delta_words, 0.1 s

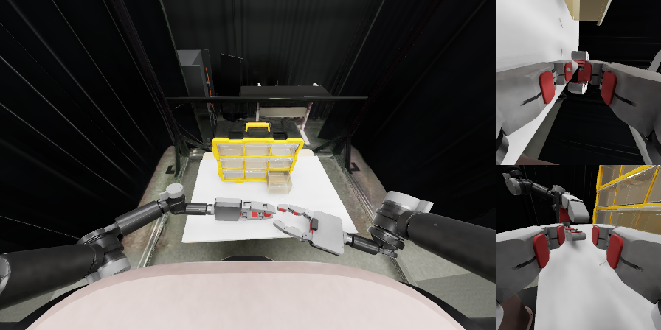R 137 627 247, -93 4 36, 36 1 93, 60. L 117 623 259, 99 14 2, 14 -99 0, 27. Base. Camera 681, 0 75 66, 100 0 0

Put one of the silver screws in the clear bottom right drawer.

R right 0 tipaway 0 close 1 L right 0 open 1 B500500500
